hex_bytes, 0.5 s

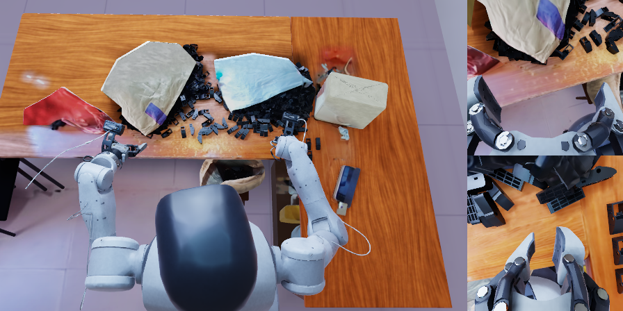R 238 1268 477, 8 86 50, 96 6 -26, 24. L -383 1138 427, 24 60 76, 96 -4 -27, 126. Camera 1323, 1 95 30, 100 -1 0

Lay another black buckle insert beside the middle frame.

7614BB7F774681D971D01800800800800800800000
